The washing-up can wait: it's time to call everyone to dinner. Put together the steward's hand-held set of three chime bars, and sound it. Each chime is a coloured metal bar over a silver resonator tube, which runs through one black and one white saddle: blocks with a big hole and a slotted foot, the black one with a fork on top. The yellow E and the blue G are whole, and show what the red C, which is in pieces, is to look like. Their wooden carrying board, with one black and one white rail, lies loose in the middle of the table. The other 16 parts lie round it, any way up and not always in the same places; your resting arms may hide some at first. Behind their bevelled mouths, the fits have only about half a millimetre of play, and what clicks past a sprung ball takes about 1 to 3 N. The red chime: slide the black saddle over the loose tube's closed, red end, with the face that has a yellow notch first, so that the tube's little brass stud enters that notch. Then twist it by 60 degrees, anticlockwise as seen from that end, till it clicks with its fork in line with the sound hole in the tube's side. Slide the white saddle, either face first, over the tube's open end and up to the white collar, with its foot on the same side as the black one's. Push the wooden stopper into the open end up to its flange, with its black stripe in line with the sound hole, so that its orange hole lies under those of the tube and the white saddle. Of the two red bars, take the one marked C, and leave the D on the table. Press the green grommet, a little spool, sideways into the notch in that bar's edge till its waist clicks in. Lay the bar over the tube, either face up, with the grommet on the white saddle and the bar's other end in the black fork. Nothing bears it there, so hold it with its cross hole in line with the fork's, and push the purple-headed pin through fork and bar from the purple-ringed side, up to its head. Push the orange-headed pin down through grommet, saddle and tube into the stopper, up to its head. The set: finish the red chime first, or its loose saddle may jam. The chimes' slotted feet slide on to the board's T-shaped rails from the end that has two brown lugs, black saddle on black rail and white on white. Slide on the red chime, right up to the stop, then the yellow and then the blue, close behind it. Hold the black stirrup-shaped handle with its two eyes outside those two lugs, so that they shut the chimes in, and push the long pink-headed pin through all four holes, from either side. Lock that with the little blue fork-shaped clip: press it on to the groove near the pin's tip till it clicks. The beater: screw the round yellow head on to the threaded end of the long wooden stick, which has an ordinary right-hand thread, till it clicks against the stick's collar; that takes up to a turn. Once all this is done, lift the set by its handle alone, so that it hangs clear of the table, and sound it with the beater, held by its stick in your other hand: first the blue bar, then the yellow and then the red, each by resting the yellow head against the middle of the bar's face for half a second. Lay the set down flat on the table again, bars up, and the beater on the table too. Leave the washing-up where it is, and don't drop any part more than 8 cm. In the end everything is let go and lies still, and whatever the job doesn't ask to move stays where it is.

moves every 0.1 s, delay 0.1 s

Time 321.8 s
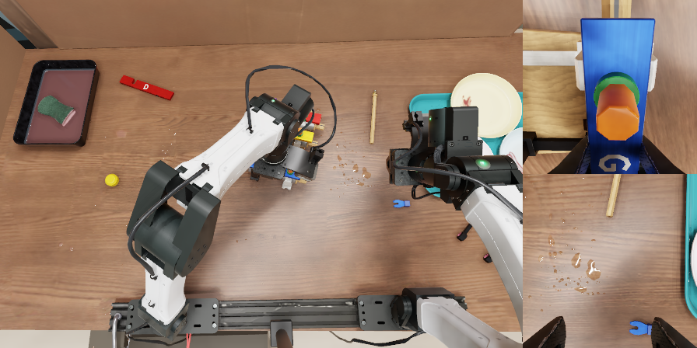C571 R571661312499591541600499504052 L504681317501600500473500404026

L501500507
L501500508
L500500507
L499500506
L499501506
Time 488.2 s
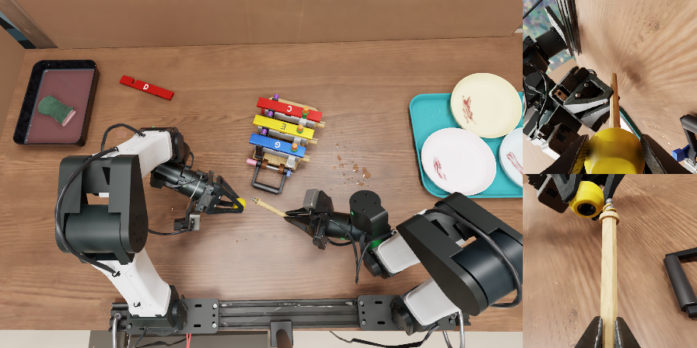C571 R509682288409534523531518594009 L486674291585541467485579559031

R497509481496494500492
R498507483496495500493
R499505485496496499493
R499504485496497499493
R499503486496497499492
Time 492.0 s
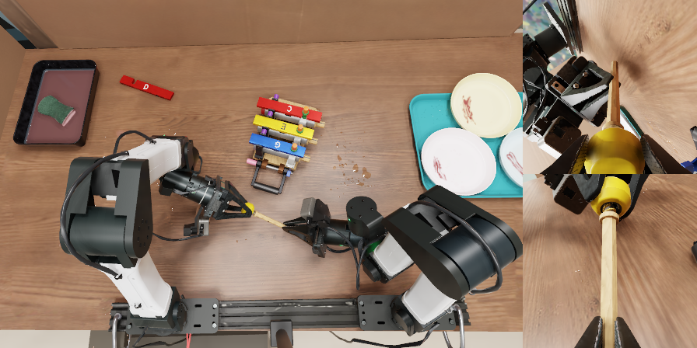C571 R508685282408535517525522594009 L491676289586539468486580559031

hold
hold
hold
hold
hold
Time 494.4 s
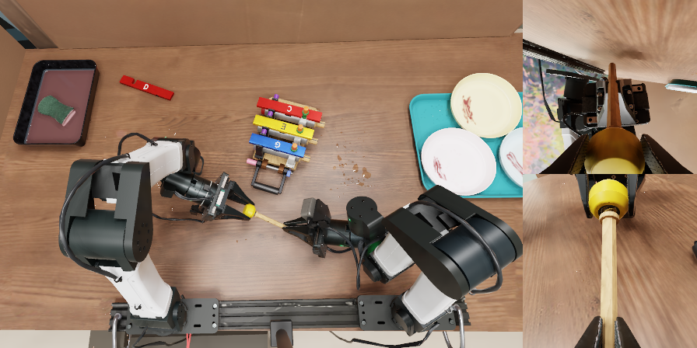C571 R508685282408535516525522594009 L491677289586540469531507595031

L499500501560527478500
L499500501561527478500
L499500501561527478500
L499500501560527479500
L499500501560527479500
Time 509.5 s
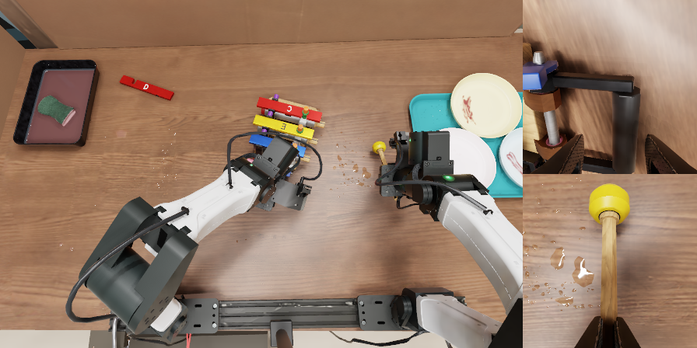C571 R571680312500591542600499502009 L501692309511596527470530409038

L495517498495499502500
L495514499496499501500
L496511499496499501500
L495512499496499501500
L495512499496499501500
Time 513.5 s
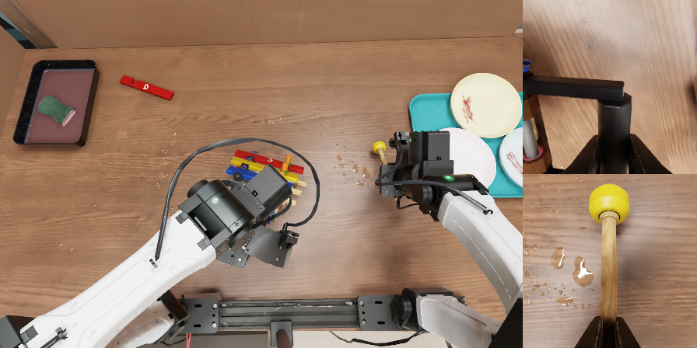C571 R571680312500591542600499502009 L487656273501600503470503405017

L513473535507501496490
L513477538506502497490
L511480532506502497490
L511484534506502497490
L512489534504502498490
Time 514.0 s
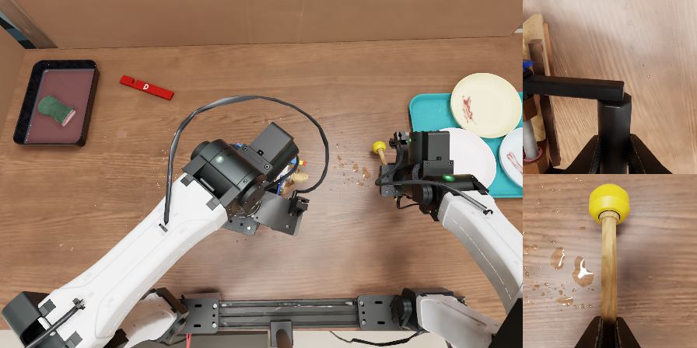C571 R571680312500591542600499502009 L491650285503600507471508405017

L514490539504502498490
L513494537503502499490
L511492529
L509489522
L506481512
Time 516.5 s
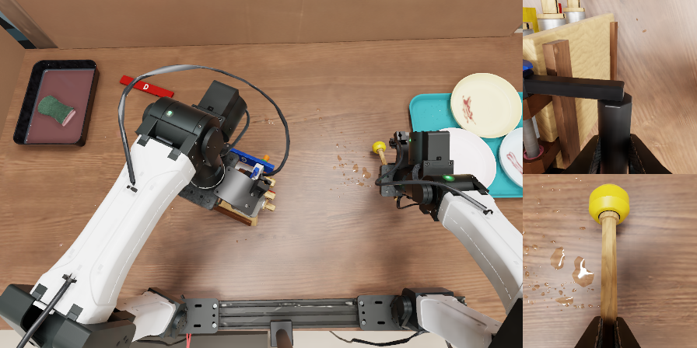C571 R571680312500591541600499502009 L476646293501600498456498410017

L495472500513503494490
L495472499513503494490
L495472499513503494490
L495472499513502494490
L497472500513501494490
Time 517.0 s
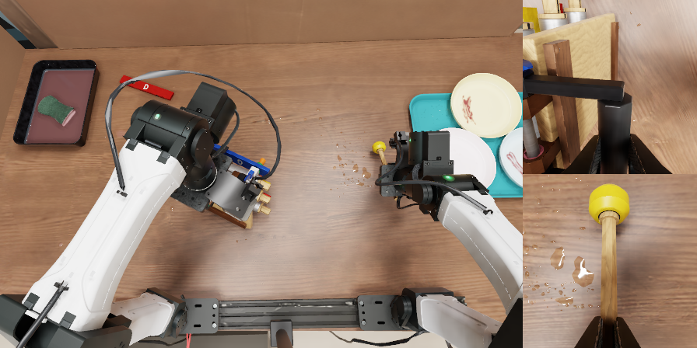C571 R571680312500591541600499502009 L473646292502600498454499411017

L500472501513501494490
L501472501513501494490
L501472501513501494490
L502472501513501494490
L502473501512500495490
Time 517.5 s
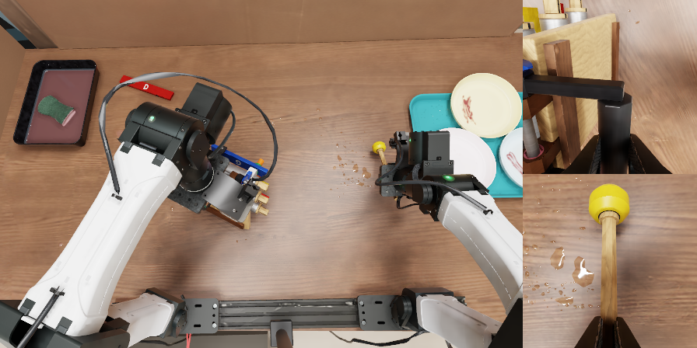C571 R571680312500591541600499502009 L472645291502600499453500412017

L502478502510500496490
L503484504507500497490
L503488505505500497490
L503491505504500498490
L503493504503500498490
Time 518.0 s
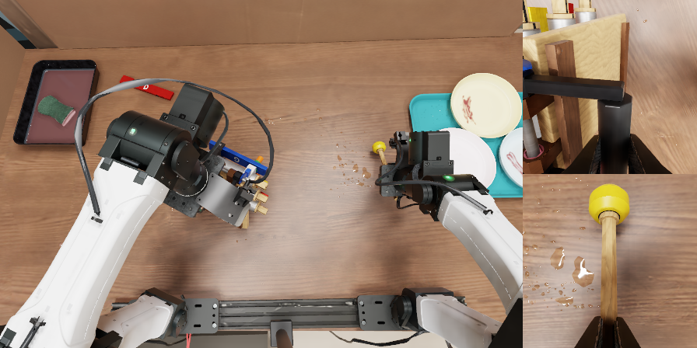C571 R571680312500591541600499502009 L472641291505600506453508412017

L502495503
L501497502
L501498501
hold
hold
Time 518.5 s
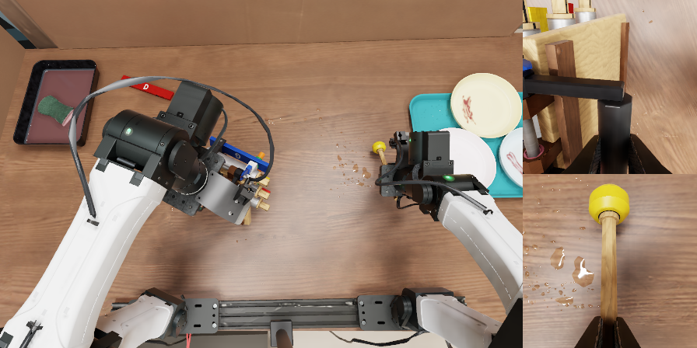C571 R571680312500591541600499502009 L472640292507599508453510412017

hold
hold
hold
hold
hold
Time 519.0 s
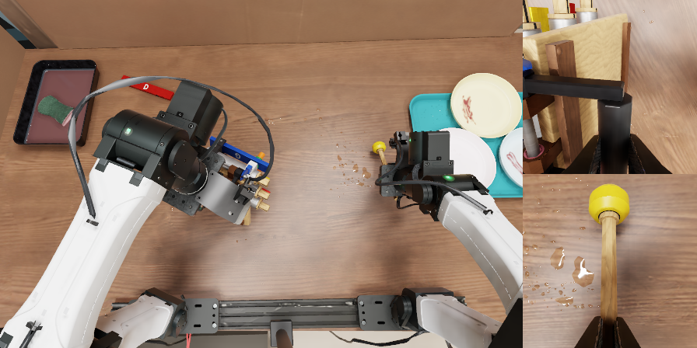C571 R571680312500591541600499502009 L472639292507599508453510412017

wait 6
R496499501501496500493
R491497503503493501493
R484495506506487501493
R479493510508481502493
R473493510510475502493
R469493509510472502493
R467494508510470502492
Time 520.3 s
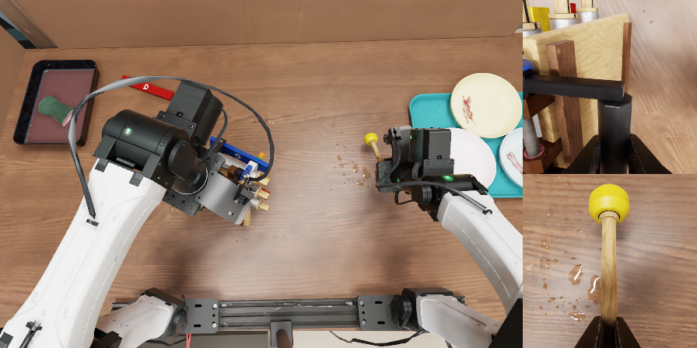C571 R567677317492587549599500517009 L473639292507599508453510412017

R467496506510470502493
R466497506510469502492
R465499504510469501492
R465499504510469501493
R465497504510469502493
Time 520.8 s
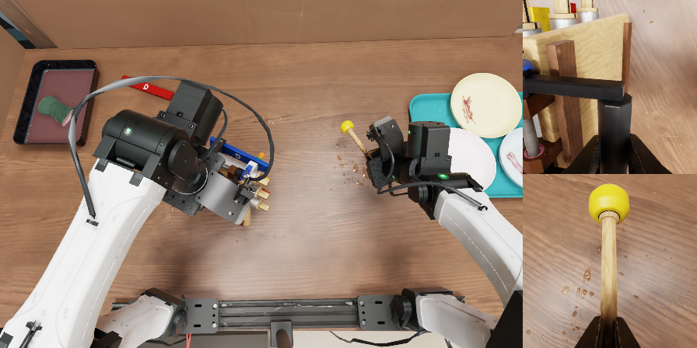C571 R557673323473578556588496547009 L473639292507599508453510412017

R465496505510469502493
R464491508512468502493
R463486511514468503492
R464484511515468503493
R464486510515468503493
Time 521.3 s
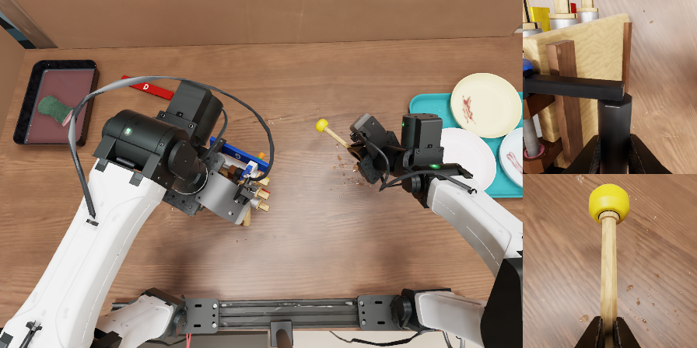C571 R547673327454572552568491573009 L473639292507599508453510412017

R464486509515468503492
R463486509515468504492
R463485508515468504492
R464485507515469504492
R465486505515469504492
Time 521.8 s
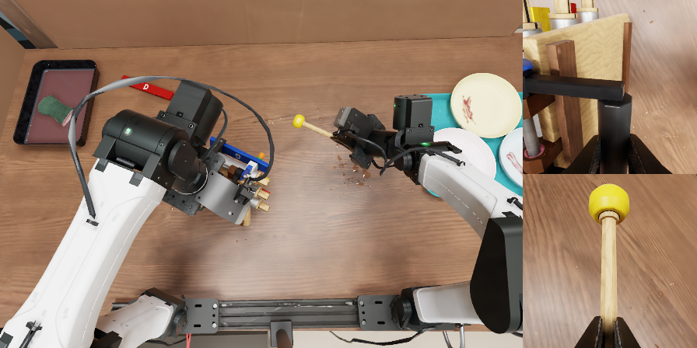C571 R537669333435563543540480589009 L473639292507599508453510412017

R465487504514469504492
R465488504514468504492
R465487504515468505492
R466486505516469506492
R467486504516469506492
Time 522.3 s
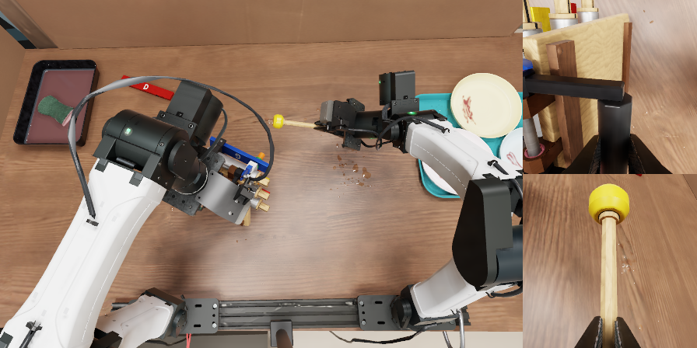C571 R527666338422557527509469594009 L473639292507599508453510412017

R467486504516469506492
R467486503517470506492
R468486502517472507492
R476489499514478506493
R480491493511484506493
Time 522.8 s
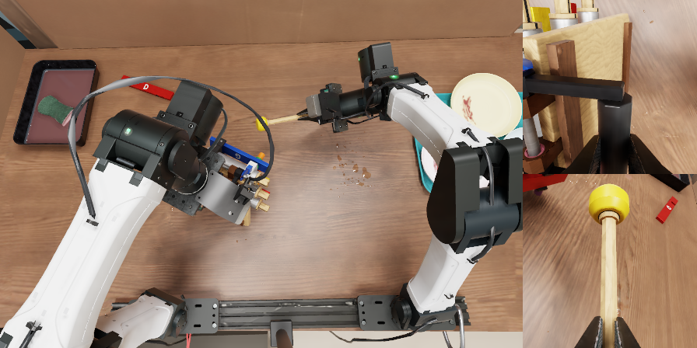C571 R517662342415552507480456588009 L473639292507599508453510412017

R482492489508488505493
R482493487505490505492
R483492487503492505493
R487492489502493504493
R489493489501495504493
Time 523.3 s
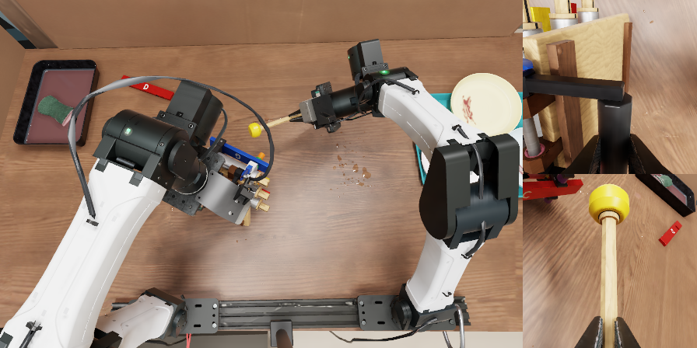C571 R512661340414551502471449581009 L473639292507599508453510412017

R489492488501496504492
R488492486500496504492
R489492485500497504493
R491492486500497504492
R494491486499498503493
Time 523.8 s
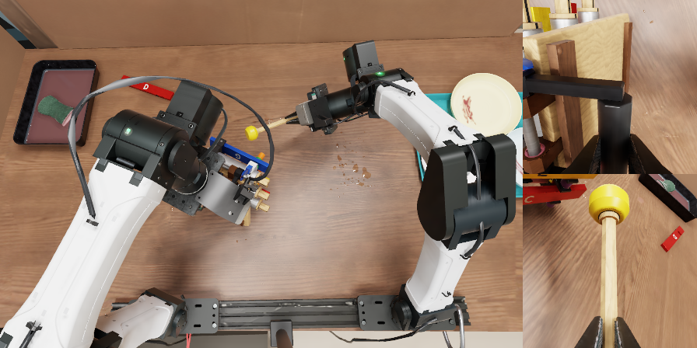C571 R511661339414550500470448580009 L473639292507599508453510412017

R494490488499498503492
R494490488499498504492
R494491488499498503492
R494491488499498503492
R495491491500498503493
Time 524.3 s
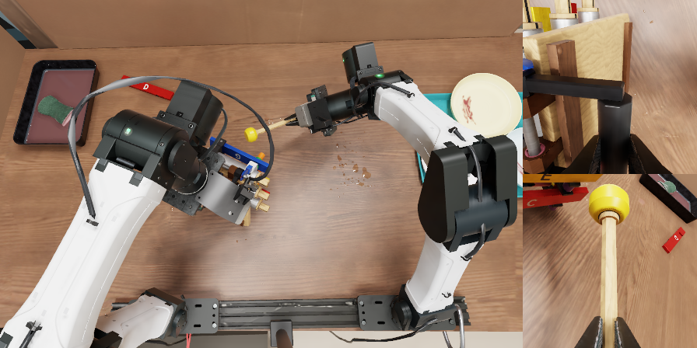C571 R510661337413550500470448580009 L473639292507599508453510412017

R497494494500498503493
R499498497
hold
hold
hold
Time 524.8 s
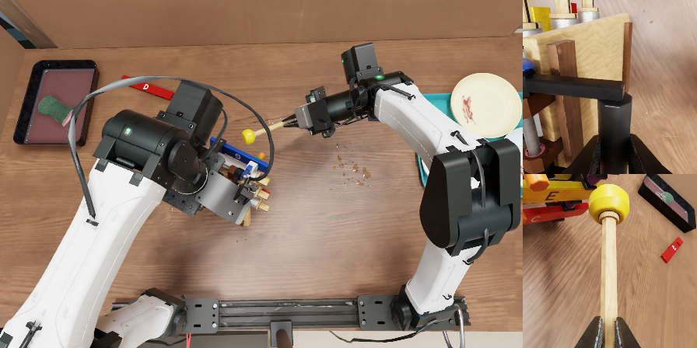C571 R509658335412547498470447580009 L473639292507599508453510412017

hold
R498502494
R495502487
R495500489
R494497489
R495497491
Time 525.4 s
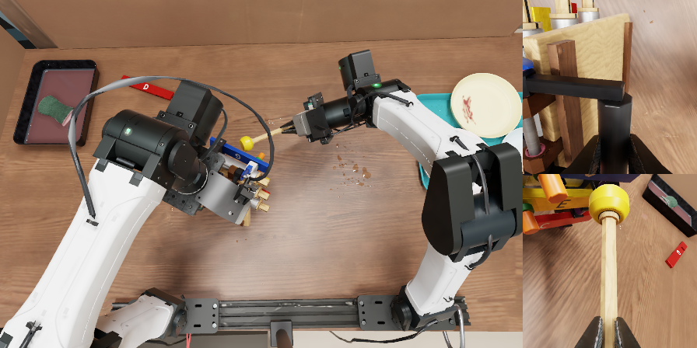C571 R507659332412547497469447579009 L473639292507599508453510412017

R496499490
R496501492
R497503494499502498492
R498503496498502498492
R497504496
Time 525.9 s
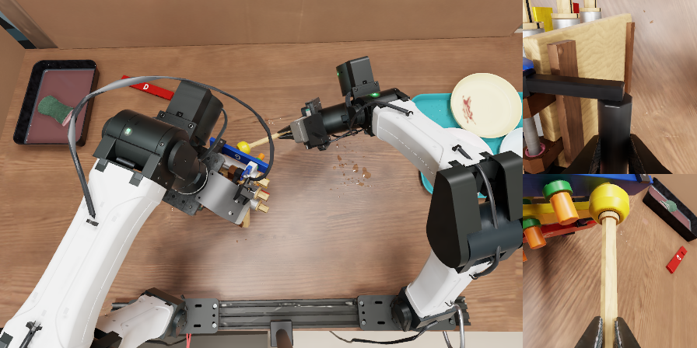C571 R506659328411546498470446579009 L473639292507599508453510412017

R496504495
R496504494
R496504494
R496503495
R496502496
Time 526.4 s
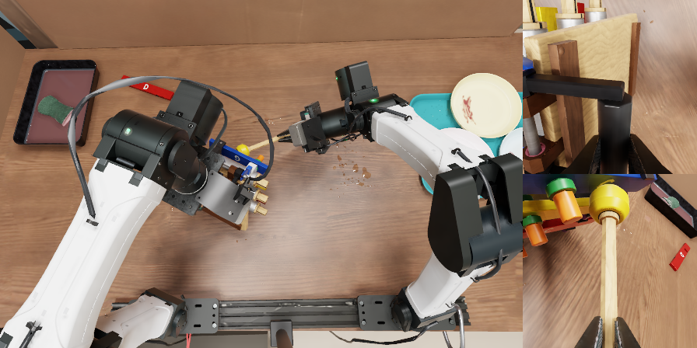C571 R506661327412547499470447579009 L472639292507599508453510412017

R496500497
R496500497
R496499497
R496499497
R497499497
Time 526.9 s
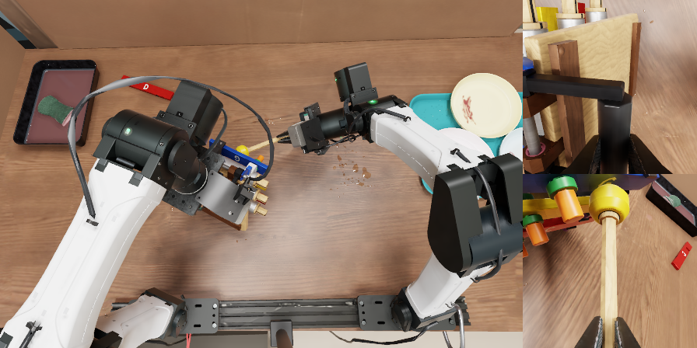C571 R506661327412548499470447580009 L472639292507599508453510412017

R498499498
R498498498
R498498498
R498498498
R499499499
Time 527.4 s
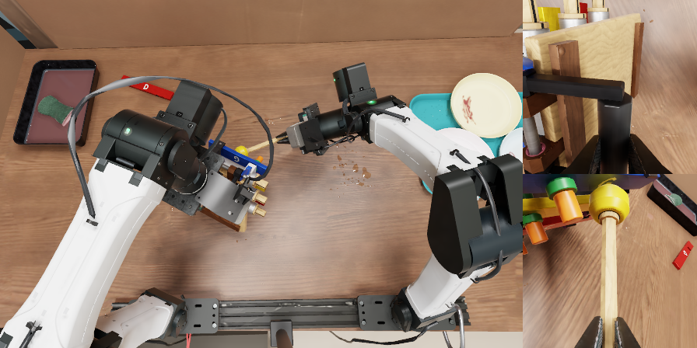C571 R505661327413549499470448580009 L472639292506599508453510412017

R499498499
R499498499
R499498499
R499499499
hold
R499498499
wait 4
R501498501
R502496503
R503494508
R505492512
R507495519503500502492
R509500524503500502492 L499502501
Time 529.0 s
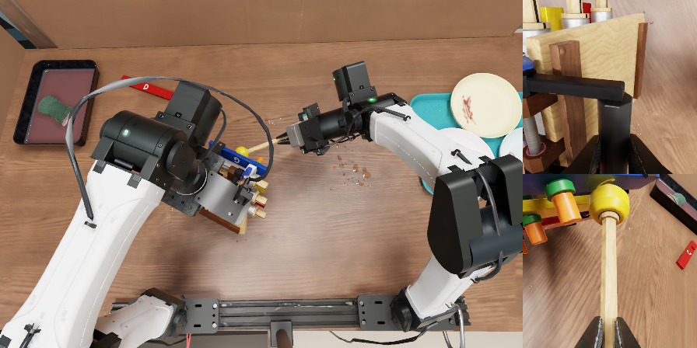C571 R505660327413549498469449580009 L473639291507599509453511412017

R506515516 L499502501
R503529509 L499502501
R502537503 L499502501
R503546497497502496493 L499502500
R504546497495503495492 L499502500
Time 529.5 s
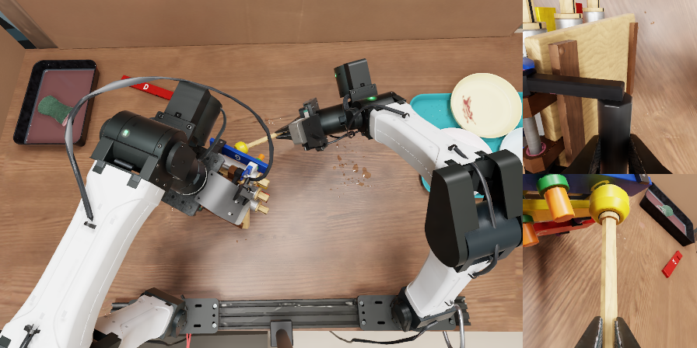C571 R505660329410544498470442576009 L473639292508599509453511412017

R503539496495504495492 L499502500
R503533496495504494492 L499502500
R504527499495504494492 L499502500
R504524500496505494492
R504523500498505494492
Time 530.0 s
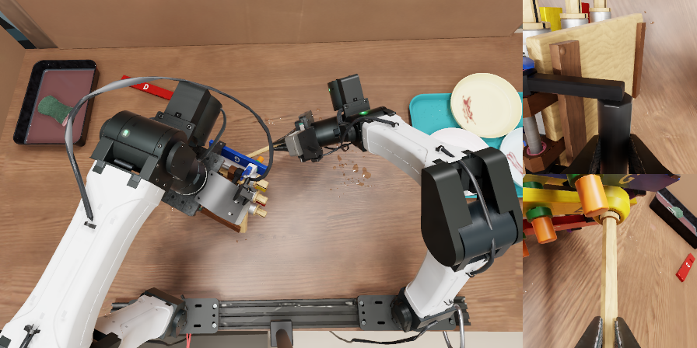C571 R503666325410543496470444577009 L473639292507599509453511412017

R505522501498505493492
R505521500498505493492
R505519501499505493492
R505519500500505493492
R504518500500504493493
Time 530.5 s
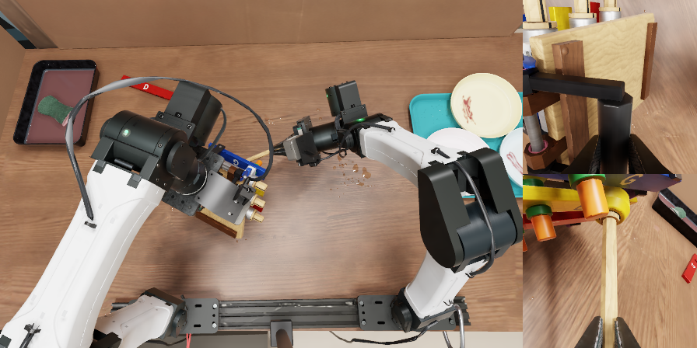C571 R502668323409542495471446579009 L472639292507599509453511412017

R504517501500504493492
R505516503501504493492
R505515504501504494492
R505515504501504494492
R505514504501503494492
